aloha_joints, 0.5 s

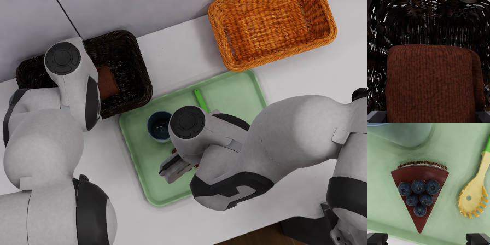R joints 27 25 18 -141 -5 155 75, 277 -3 104, -20 -6 -98, 33 -94 -1, 66. L joints -14 31 0 -127 0 157 -57, 525 205 106, -1 1 -100, 100 -3 -1, 67. Camera 208 71 1427, 12 -5 -99, -32 -95 1
[-0.236, 0.539, -0.003, -2.218, 0.007, 2.747, -1.000, 0.86, 0.478, 0.443, 0.319, -2.468, -0.085, 2.702, 1.311, 0.85]

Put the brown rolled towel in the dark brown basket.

[-0.246, 0.590, 0.000, -2.194, -0.001, 2.785, -1.026, 0.81, 0.519, 0.513, 0.289, -2.407, -0.126, 2.708, 1.353, 0.86]
